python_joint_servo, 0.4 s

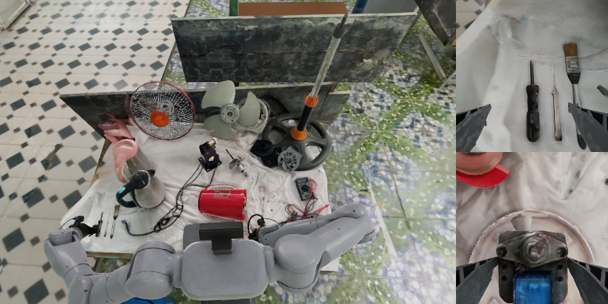R joints -32 -30 -36 -126 98 -1 -54, 205 -165 63, 31 7 -95, 22 -98 0, 65. L joints 109 -36 -115 -51 -17 20 -46, 272 664 85, 52 5 -85, 0 -100 -7, 78. Camera -96 -20 1329, 52 -1 -85, -4 -100 -2
right.servo_j([-0.561, -0.515, -0.622, -2.201, 1.716, -0.017, -0.950])
right.gripper.move(0.065)
left.servo_j([1.901, -0.634, -2.001, -0.892, -0.294, 0.343, -0.805])
left.gripper.move(0.078)

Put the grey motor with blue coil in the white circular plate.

right.servo_j([-0.595, -0.558, -0.627, -2.134, 1.711, -0.041, -0.921])
right.gripper.move(0.024)
